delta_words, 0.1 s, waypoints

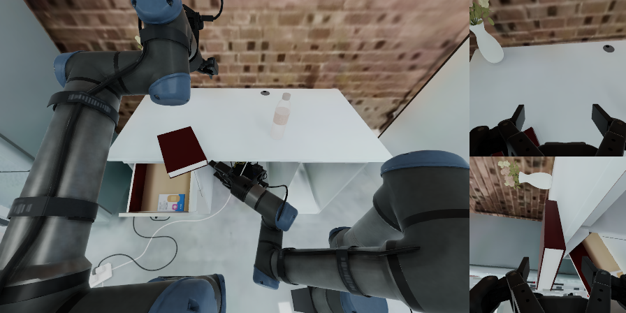R -78 506 376, -76 7 64, 15 99 7, 70. L -125 257 588, 1 70 71, 100 2 -4, 87. Camera 529, 0 76 65, 100 0 0

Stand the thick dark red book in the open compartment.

R left 13 down 6 near 6 tipnear 4 ccw 1 tipleft 9 close 1 L right 26 up 33 near 2 tipaway 8 cw 5 tipleft 2 close 1
